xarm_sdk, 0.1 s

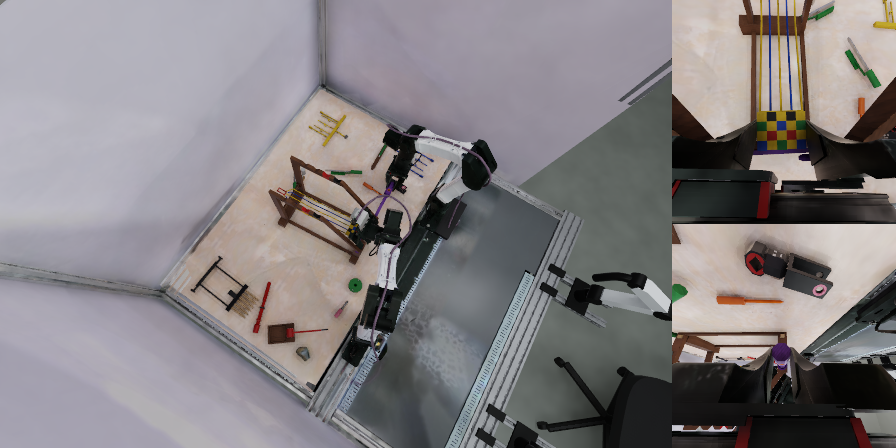R 210 -252 107, -4 31 -95, -100 -8 1, 24. L 240 -18 114, 85 2 -52, 4 -100 4, 72. Camera 128 300 1298, 15 -24 -96, -84 -54 1
right.set_servo_cartesian([209.5, -251.6, 107.4, 179.1, 18.2, -85.5])
right.set_gripper_position(227)
left.set_servo_cartesian([239.9, -17.9, 114.2, 175.9, -58.6, 5.8])
left.set_gripper_position(688)

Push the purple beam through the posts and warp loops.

right.set_servo_cartesian([208.7, -242.6, 107.4, 179.4, 18.2, -85.4])
right.set_gripper_position(0)
left.set_gripper_position(297)
